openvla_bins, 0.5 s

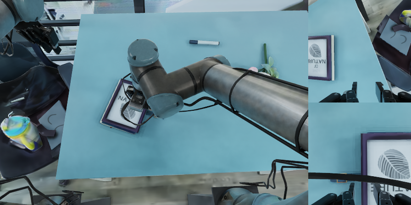R -31 8 755, -1 42 91, -94 -31 13, 37. L -342 -180 666, 22 46 86, -92 -18 34, 36. Camera 756, 1 -41 -91

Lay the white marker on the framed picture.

192 50 163 127 162 204 111 128 128 128 128 128 128 106
